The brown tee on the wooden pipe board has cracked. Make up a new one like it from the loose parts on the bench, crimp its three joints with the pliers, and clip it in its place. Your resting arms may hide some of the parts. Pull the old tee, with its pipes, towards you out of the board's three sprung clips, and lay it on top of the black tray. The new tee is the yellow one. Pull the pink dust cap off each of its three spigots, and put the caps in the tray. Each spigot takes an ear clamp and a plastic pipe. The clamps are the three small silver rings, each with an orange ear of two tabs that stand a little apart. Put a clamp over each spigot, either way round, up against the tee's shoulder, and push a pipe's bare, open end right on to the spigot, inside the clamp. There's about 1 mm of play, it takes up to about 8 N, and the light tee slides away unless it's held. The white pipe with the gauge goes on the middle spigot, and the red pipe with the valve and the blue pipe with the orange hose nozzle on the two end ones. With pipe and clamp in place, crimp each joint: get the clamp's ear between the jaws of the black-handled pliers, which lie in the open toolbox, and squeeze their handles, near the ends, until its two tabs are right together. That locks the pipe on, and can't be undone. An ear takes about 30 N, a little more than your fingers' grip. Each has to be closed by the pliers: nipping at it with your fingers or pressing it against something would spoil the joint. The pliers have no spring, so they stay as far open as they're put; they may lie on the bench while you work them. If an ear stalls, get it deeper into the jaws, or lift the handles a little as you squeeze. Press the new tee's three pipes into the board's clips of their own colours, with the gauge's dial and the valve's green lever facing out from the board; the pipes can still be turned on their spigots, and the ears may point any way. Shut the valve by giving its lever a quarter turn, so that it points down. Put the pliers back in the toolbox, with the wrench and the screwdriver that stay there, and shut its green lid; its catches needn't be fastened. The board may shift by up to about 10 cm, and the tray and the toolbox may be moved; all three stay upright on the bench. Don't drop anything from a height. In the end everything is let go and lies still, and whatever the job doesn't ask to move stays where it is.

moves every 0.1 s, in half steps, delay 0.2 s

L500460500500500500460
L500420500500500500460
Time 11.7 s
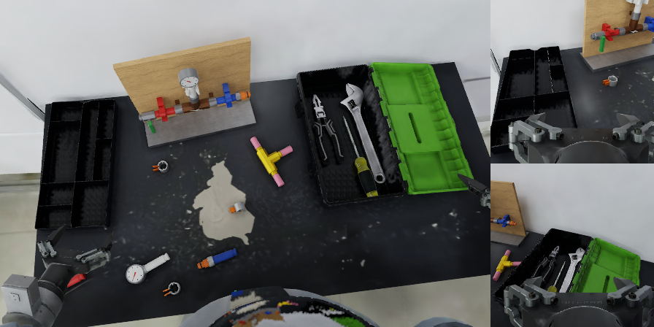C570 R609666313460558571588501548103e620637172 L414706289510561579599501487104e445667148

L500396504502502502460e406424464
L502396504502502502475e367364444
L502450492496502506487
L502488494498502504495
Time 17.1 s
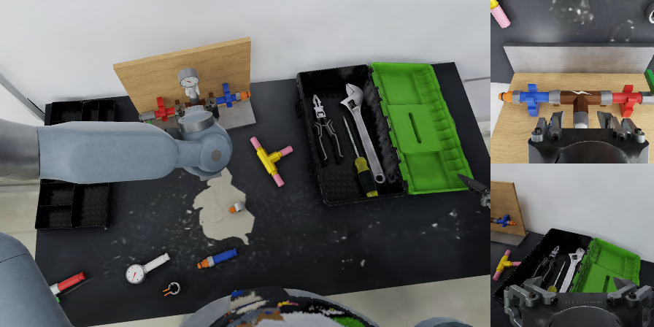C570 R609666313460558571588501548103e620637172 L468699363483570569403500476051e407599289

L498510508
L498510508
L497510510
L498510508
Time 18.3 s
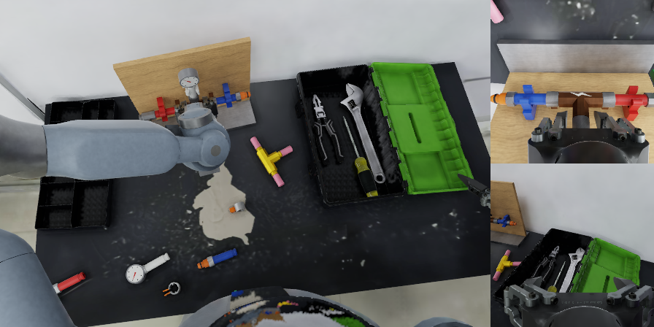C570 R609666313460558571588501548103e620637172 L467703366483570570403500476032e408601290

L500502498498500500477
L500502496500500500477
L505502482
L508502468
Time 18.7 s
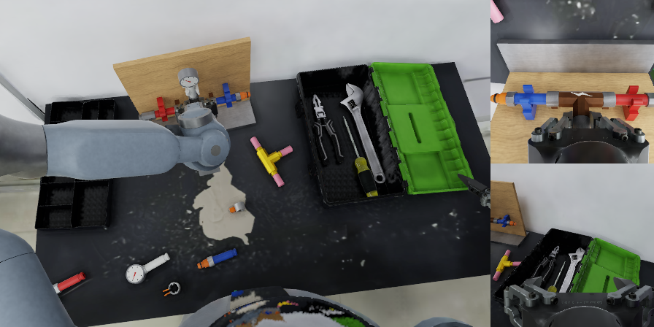C570 R609666313460558571588501548103e620637172 L467703366483570570403500476024e408601290

L514502443498502502490
L517502425496504502490
L516496443
L501486458495516510490
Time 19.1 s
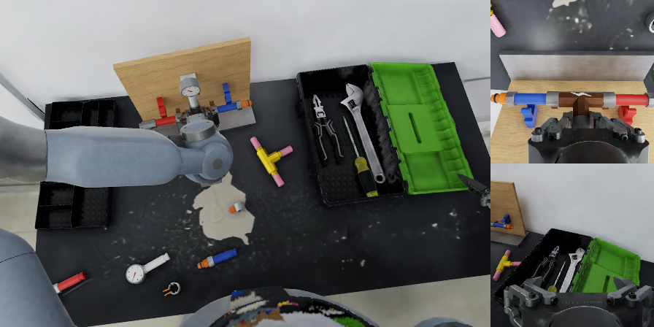C570 R609666313460558571588501548103e620637172 L469704358483570569403499476024e408601289

L483482457493528520490
L475480458491532519490
L476482462491532519490
L472480468493532520490
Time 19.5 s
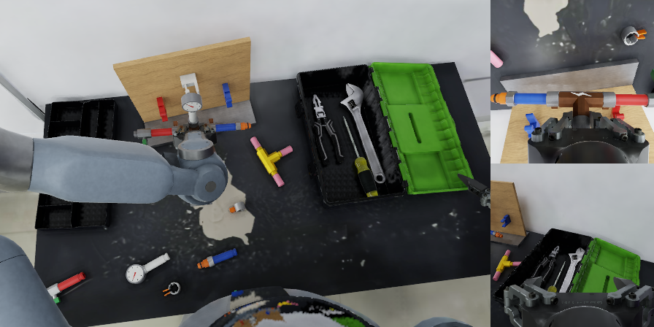C570 R609666313460558571588501548103e620637172 L467702348485572567401489490024e405596287

L474480468493532520490
L470480468493530522490
L472482468493532522490
L468484470493532522490
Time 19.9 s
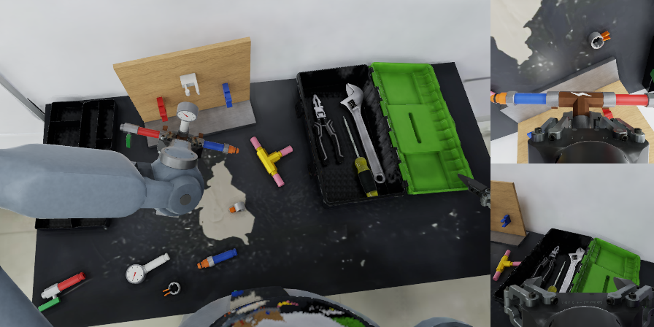C570 R609666313460558571588501548103e620637172 L462700342490575565404475514024e400587279

L464484474493530522490
L461486478493528524490
L457488479492526526490
L455490481490524527490
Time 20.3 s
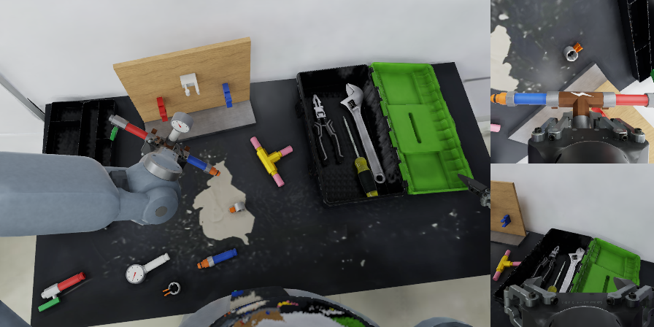C570 R609666313460558571588501548103e620637172 L455698335492578562416462538024e396579271

L451490485490524527490
L448490491490524527490
L444494491488520529490
L442496494488518531490
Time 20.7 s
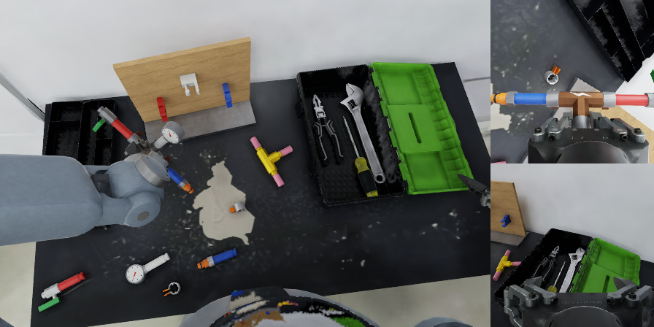C570 R609666313460558571588501548103e620637172 L444697331487581557436450558024e397570266

L440496502488518531490
L438498504488518531490e571440516
L436498506486516531490e593436526
L433498508484516533490
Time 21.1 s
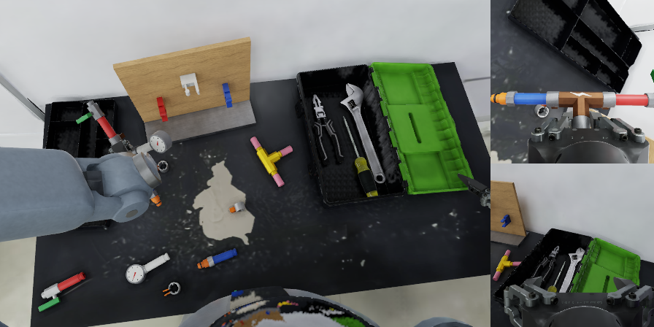C570 R609666313460558571588501548103e620637172 L432699328476583550456445571024e403563266

L429502510484514533490
L431506510482512531490e588476534
L431510508478512529490e598480540
L429510514476512529490
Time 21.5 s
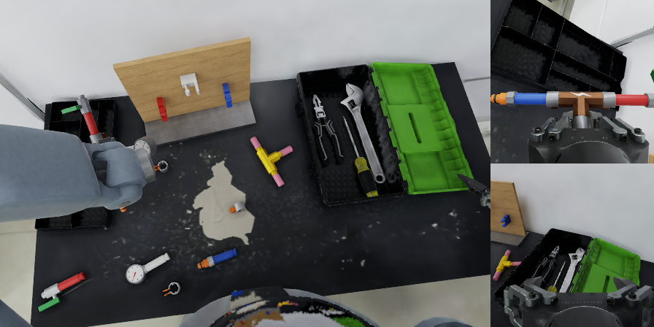C570 R609666313460558571588501548103e620637172 L420700328464583543475447581024e417557271

L425514513476508529490
L427518515474506526490
L429520516472506524490
L453510517485504515490
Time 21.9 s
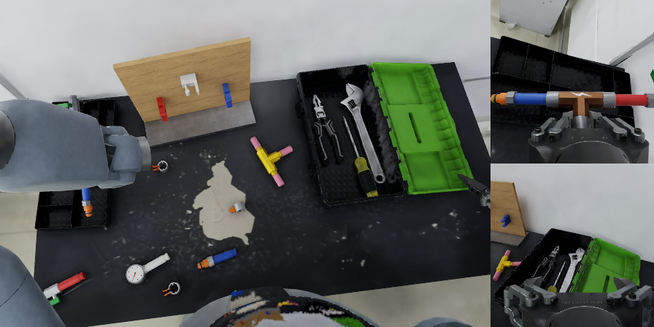C570 R609666313460558571588501548103e620637172 L406704328451582530491461592024e432557279

L455514517485502515490
L443524512477502519490
L455518515483500515490e508540529
L453516519483500513490e500542526
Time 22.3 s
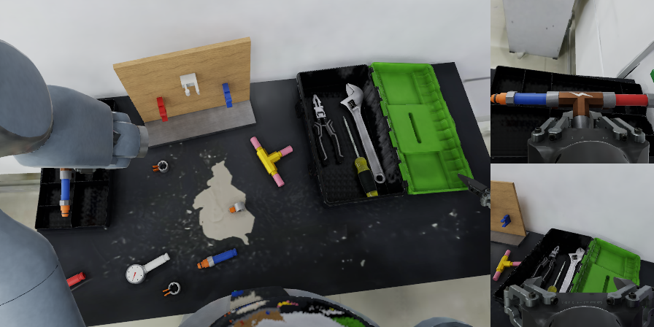C570 R609666313460558571588501548103e620637172 L396708330441579518498476597024e439563286

L449524517477500515490
L453518517483500513490
L469520518489500509490e491544519
L473526512492500507490e477542517
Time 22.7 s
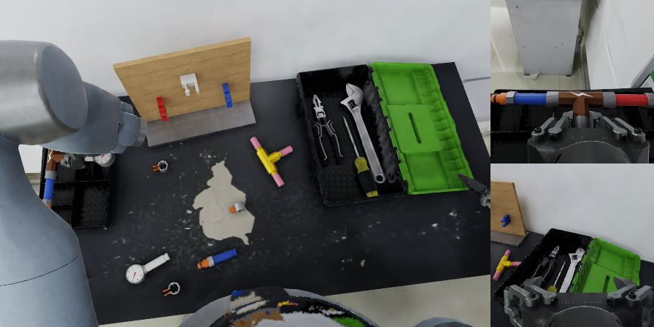C570 R609666313460558571588501548103e620637172 L386713331434575506499492600024e442573293

L480532507492500505490
L486522507494500504490
L487512509
L492510507e478516503
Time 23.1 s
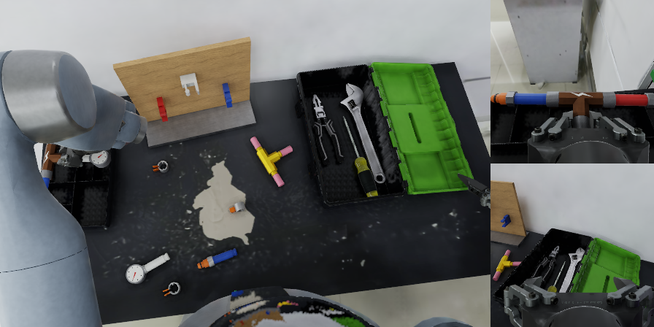C570 R609666313460558571588501548103e620637172 L381719332430572500500500600024e440582297

L496510504500500502490e474516500
L498512500
L500512504
L498510504
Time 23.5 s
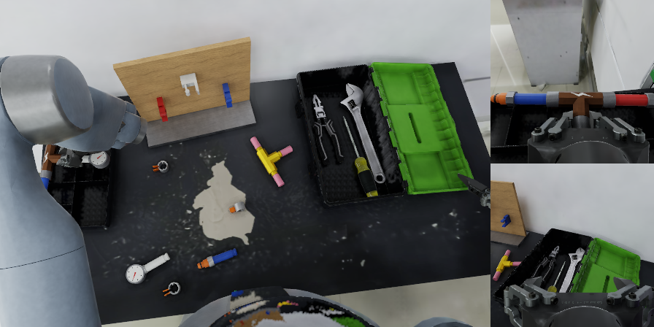C570 R609666313460558571588501548103e620637172 L380721333430571500500500600024e438585298

L498510504
L498508506
L498502504e484506499
L498498504e484502497
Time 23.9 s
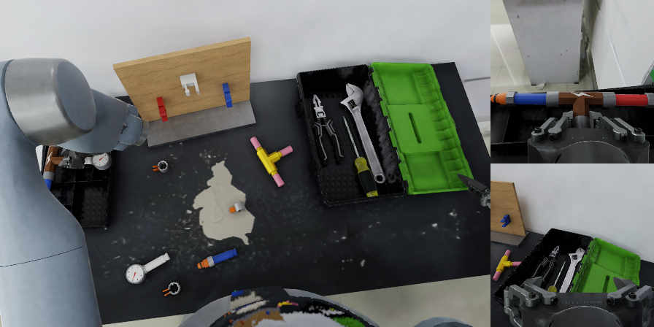C570 R609666313460558571588501548103e620637172 L380724333430571500500501600024e438587298

hold
hold
L498498502
L498498502
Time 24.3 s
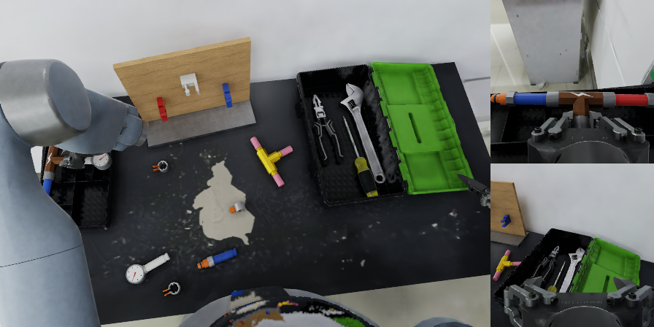C570 R609666313460558571588501548103e620637172 L380724333430571500500500600024e436587298

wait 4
L500498502500500502514
L500498502500500502513
L502500502500500500511
L504504496
L504504496
L504504496
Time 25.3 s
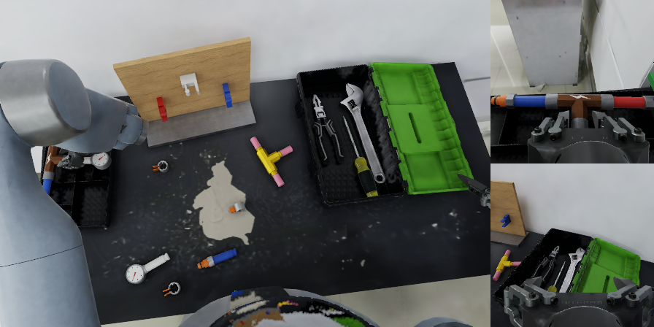C570 R609666313460558571588501548103e620637172 L379723334429570500500499600035e437587298

L504504496
L524476497
L544448497
L548426503
L536422496
L518452495
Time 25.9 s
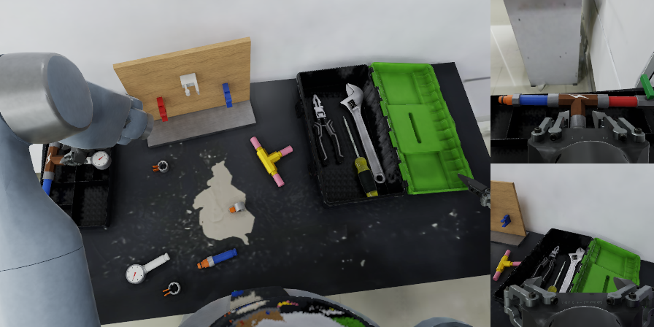C570 R609666313460558571588501548103e620637172 L386714334429570500500499600035e439580296

L508488497
L502506492
L502504494
L502504494
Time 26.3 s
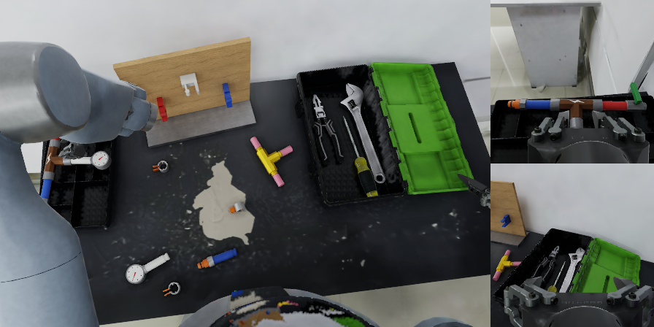C570 R609666313460558571588501548103e620637172 L388708334429570500500499600035e442574293

L502504494
L502504494
L502504496
L502504498
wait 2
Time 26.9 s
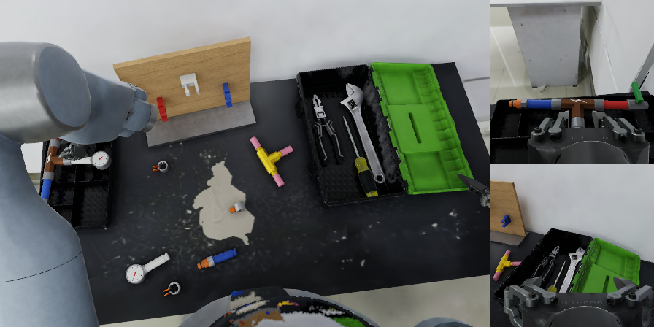C570 R609666313460558571588501548103e620637173 L388708334429571500500500600035e442574294

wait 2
R500502504e504500502
R501506512500498496500e511498511
R502514526501494490500e523494523
R503522542503492486500e534490536
R501528556505488482500e543486549
R498534568505486478500e550482561
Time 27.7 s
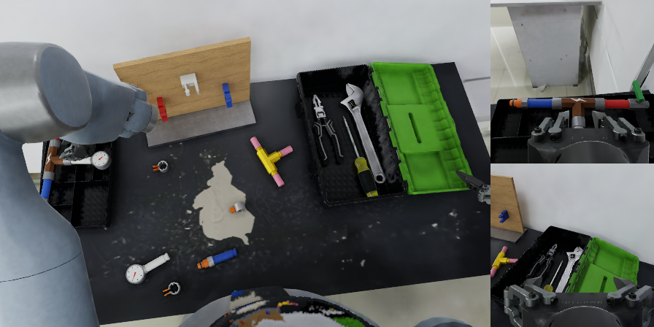C570 R609668318462560571586495551103e625636178 L388708333429571500500500600035e442574294

R493538578506482474500e555478576
R487540585508478470500e557472588
R480542595510476467500e556466600
R472544598510472465500e553460614
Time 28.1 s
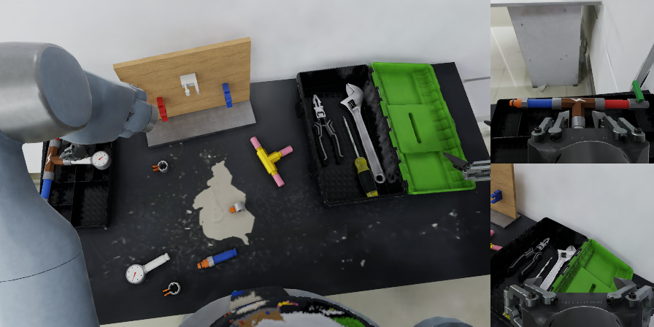C570 R608674332464563569578479559103e633632189 L388708333429571500500500600035e442574294

R460544602512468463500e546456623
R450544603514464461500e536450632
R436546598517458459500e525444640
R426544592519454459500e511438645
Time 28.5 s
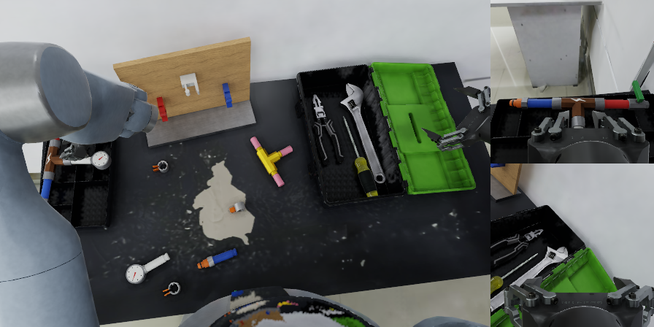C570 R601683352467565568555454570103e643624213 L388708334429571500500500600035e442574294

R417544581519450459500e497434646
R408548568519446459500e481430649
R400550554516442461500e465428648
R407546540517438459500e449424643
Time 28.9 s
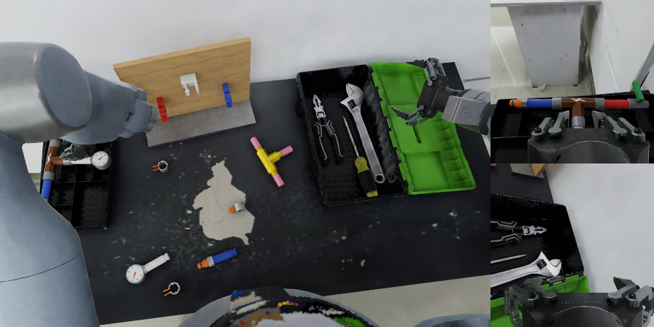C570 R581692372461566565506432573103e643609246 L388708334429571500500500600035e442574294

R408542530516436463500e433426636
R415548511510436463500e420428627
R428548500506436462500e407430616
R440542490504436464500e397434604
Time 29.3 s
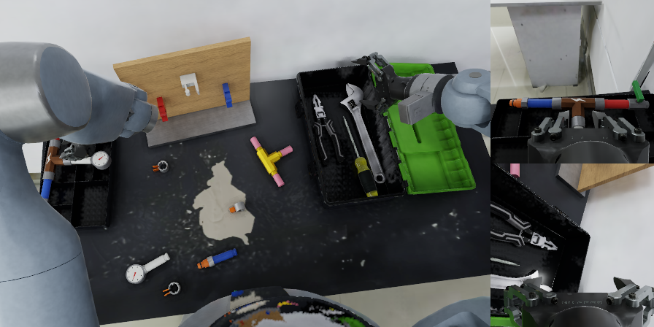C570 R563700377453570554461429558103e633596271 L388708334429571500500500600035e442574294

R459540481500438466500e390438591
R473534478498442466500e385444577
R489526479496446466500e384450565
R501518480494450466500e385456551
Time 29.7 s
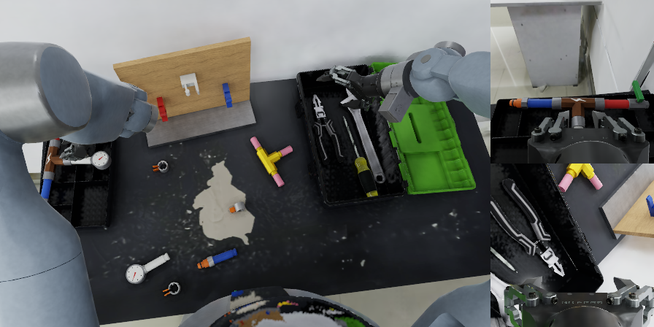C570 R550710373452583530421445525103e609582293 L388708334429571500500500600035e442574294

R511508485494456466500e389462541
R517500489492462467500e396468530
R520492493492466471500e404474522
R522488499494472474500e415480515
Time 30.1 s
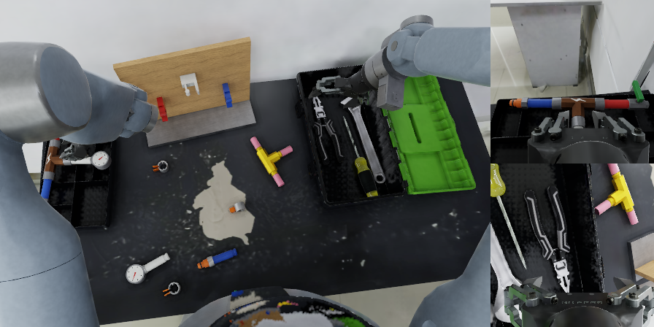C570 R550713368464592512407463501103e589574302 L388708334429571500500500600035e442574294

R520486501495478478500e427484510
R516484503497484482500e442488504
R516488503497488486500e458490501
R508490502499494492500e476494501
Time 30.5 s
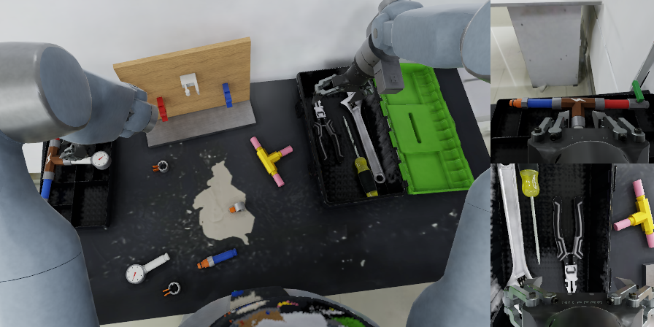C570 R554711367479598502403479484103e573571305 L388708334429571500500500600035e442574294

R504496502e490498499
hold
hold
hold
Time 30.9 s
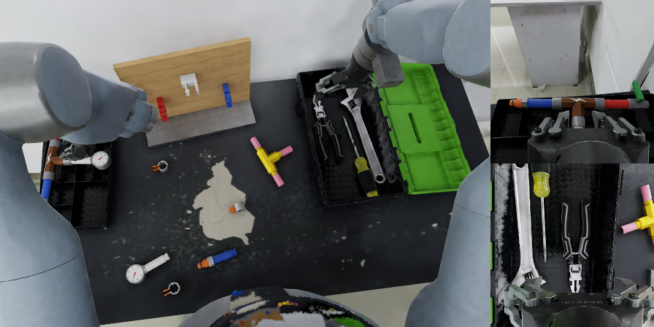C570 R555709367483599500403484481103e568570305 L388708334429571500500500600035e442574294

hold
R502500500500500498460
R502500500500500500460
R500500500500500500460
R500500500500500500463
R500500500500500500475
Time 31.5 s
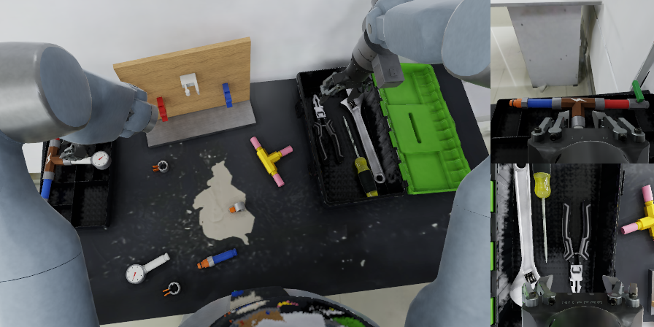C570 R555709367484599500403484481069e568570305 L388708334429571500500500600035e442574294

R500500500500500500487
hold
hold
hold
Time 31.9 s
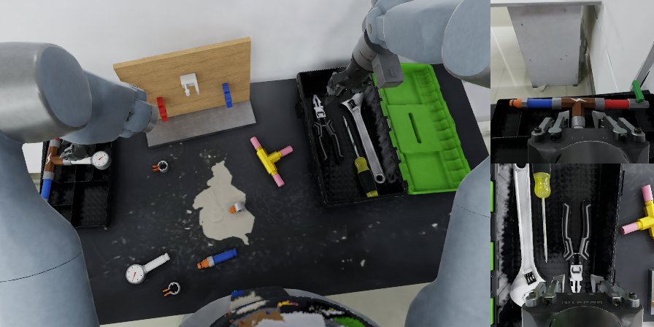C570 R555709367484599500403484481039e568570305 L388708334429571500500500600035e442574294

hold
R494528502
R490558503
R486570499
R488560501
R488548503e509538515
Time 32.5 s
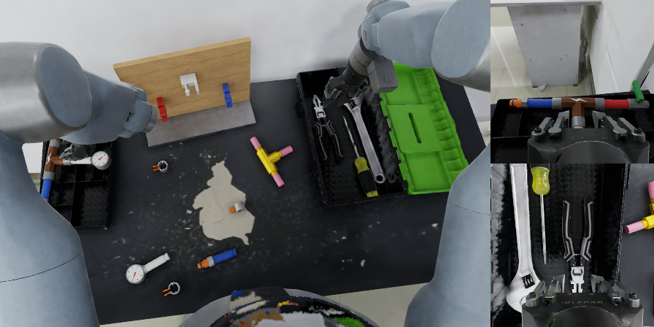C570 R555716367484599500403485481038e567574307 L388708333429571500500500600035e442574294

R490540503e515532513
R492530501
R494524504
R494522502
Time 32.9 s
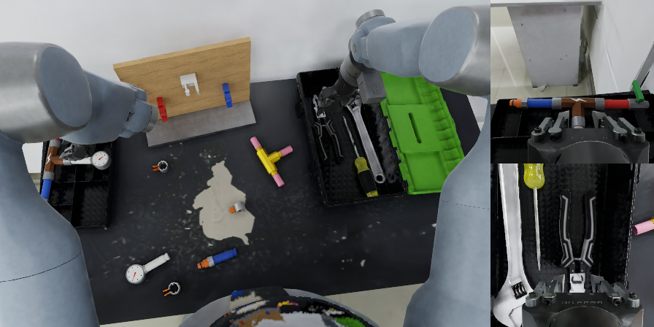C570 R553726368484599500403485481038e568581311 L388708333429571500500500600035e442574294

R496518502
R496514502
R494512504e514512503
R494512502e516512503
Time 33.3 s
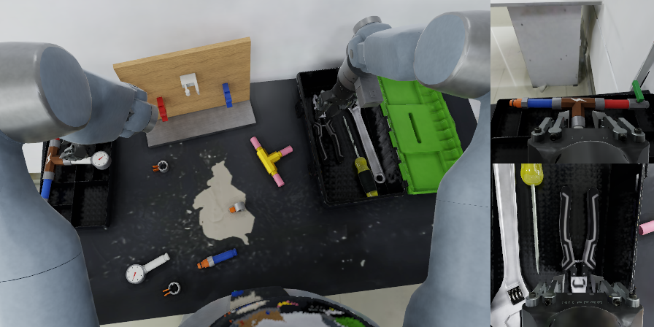C570 R553729367484599500403485481038e568584312 L388708333429571500500500600035e442574294

R494512500
R498512502
R496510502
R496504502
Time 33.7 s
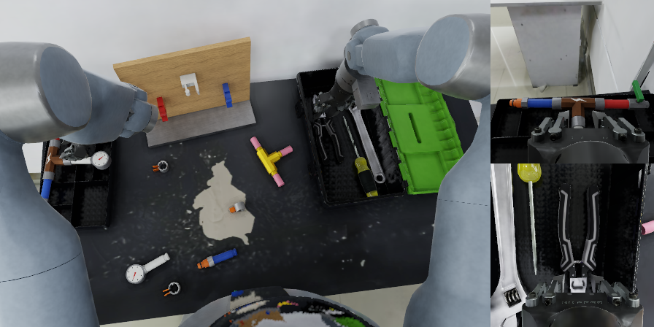C570 R552732368484599500403485481038e570586312 L388708333429571500500500600035e442574294

R496502502
hold
hold
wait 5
R500502498500500500461
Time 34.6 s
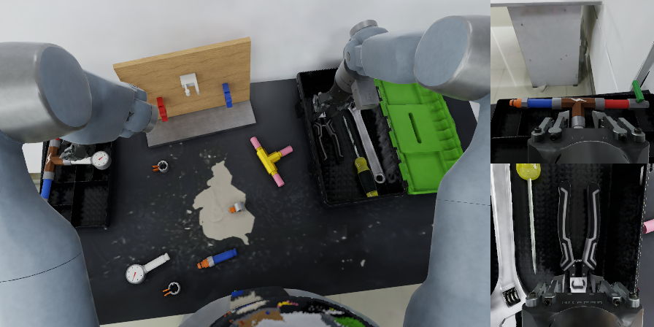C570 R552732368484599501403485481038e570587312 L388708333429571500500500600035e442574294

R500502498500500500461
R500500498500500500473
R502500498500500500474
R502500498500500500474
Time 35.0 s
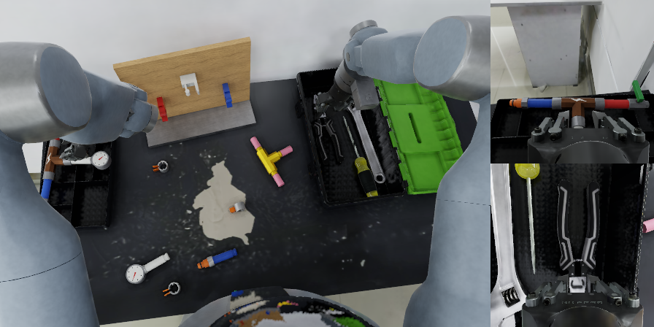C570 R551732368484599501403484481027e570584311 L388708333429571500500500600035e442574294

R501454486
R500410474
R500384462
R503388448
R500398430
R494400430498504500490
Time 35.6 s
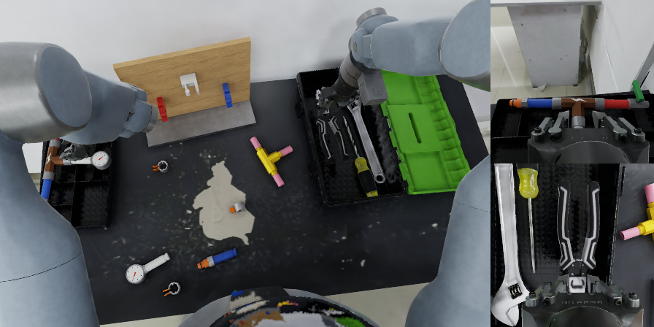C570 R551716362484599501403484481027e571572306 L388708333429571500500500600035e442574294

R472436438496512500490
R455476447496518498490
R445496446494520498490e483480485
R468494468496512498490e517492489
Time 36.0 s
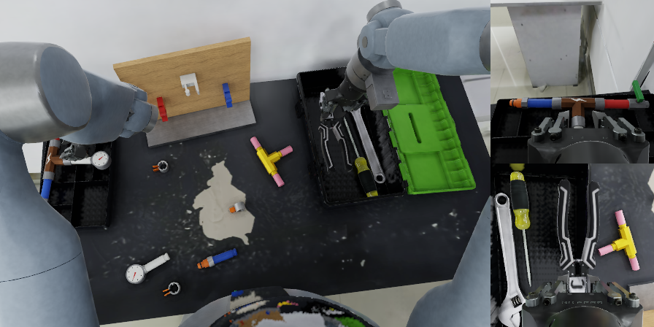C570 R547702350484599501402484488027e572557295 L388708333429571500500500600035e442574294

R461502476498512500490
R451512475498520498490
R434518462494520498490e487508509
R460514473496512500490e523514509
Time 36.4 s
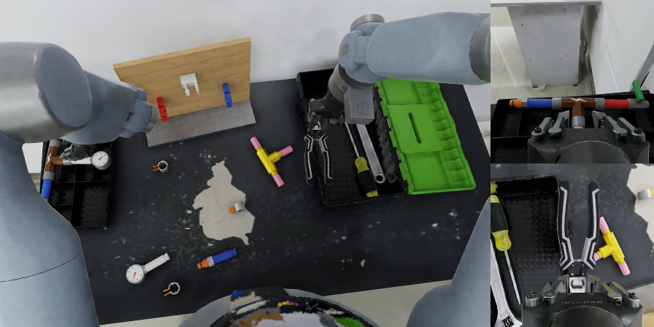C570 R538702343486599500401486501027e570555294 L388708333429571500500500600035e442574294

R457512475496514502490
R450516473496520498490
R434518462496520498490e495520516
R460512473498514498490e529524516
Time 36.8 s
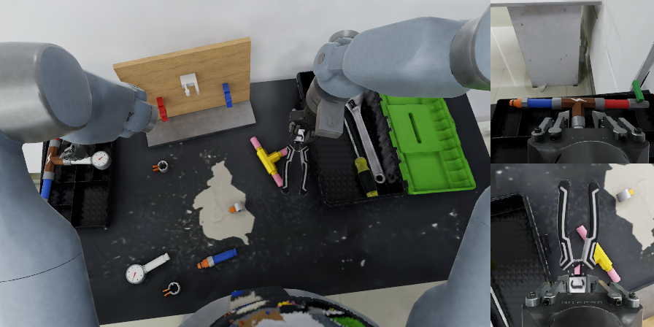C570 R527707337487599499402487516027e568558297 L388708333429571500500500600035e442574294

R456512473496514502490
R446516473496520500490
R434520464496520500490e495530522
R457512475498512498490e521532521
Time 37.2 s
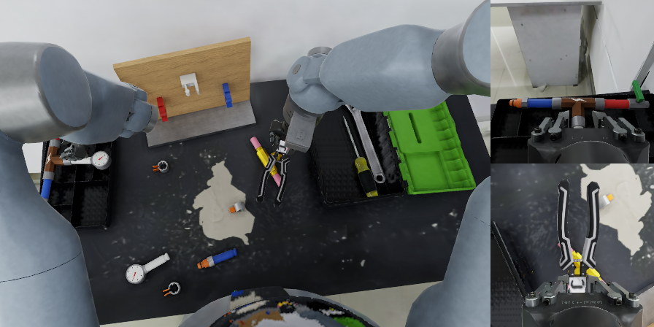C570 R519710332488599498405489528027e567561300 L388708333429571500500500600035e442574294

R456512473496516500490
R446514473496522500490
R436518466496520500490e486540525
R457512479498512500490e511540523
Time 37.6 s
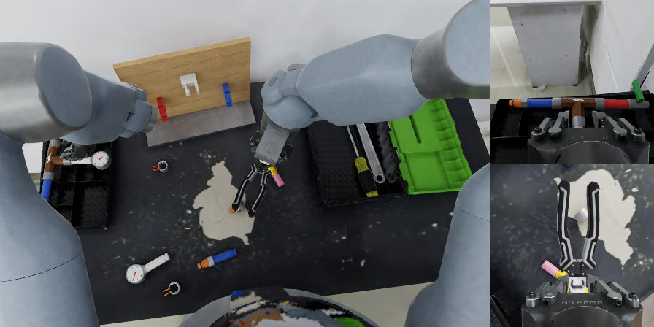C570 R507714325489599497410491543027e566568304 L388708333429571500500500600035e442574294

R453512477496514500490
R445516477498522498490
R432518468498522500490e482550525
R455512479498512500490e507550522
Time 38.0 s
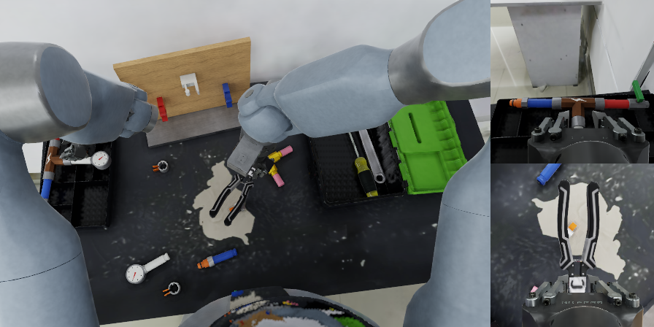C570 R499717320490599497415494553027e564574308 L388708333429571500500500600035e442574294

R455512479496514500490
R445514479498522500490
R434518470498520500490e473552518
R455512479498512500490e487546513
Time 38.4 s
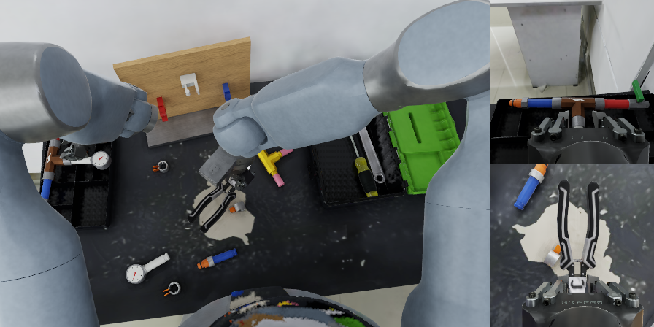C570 R489721315492600496423496564027e561583312 L388708333429571500500500600035e442574294

R465516486498512500490
R471520490500512500490
R469520488500508500490
R476516493498508500490
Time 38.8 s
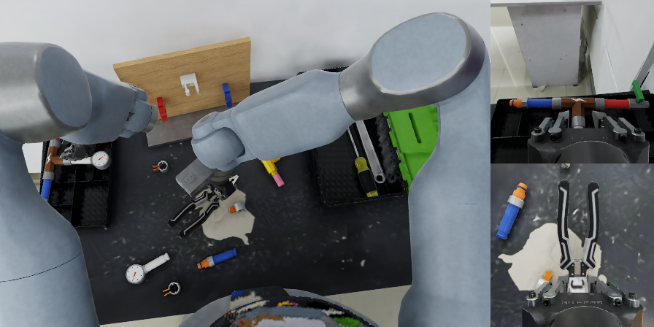C570 R481725310492600495430498572027e556591314 L388708333429571500500500600035e442574294

R478510497e494522504
R488510501
R492510501
R496510504
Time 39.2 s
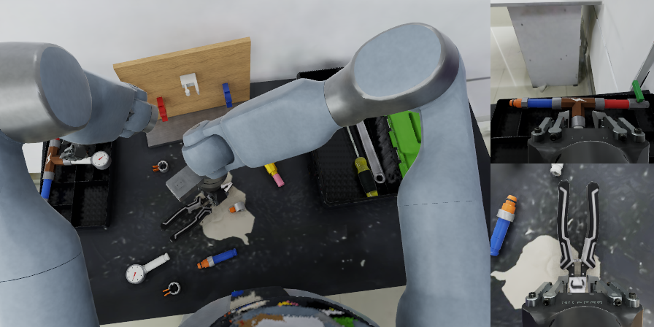C570 R477729307492600494434499575027e553597315 L388708333429571500500500600035e442574294

R496508504
R498508504502502500490
R498508504
R498510504
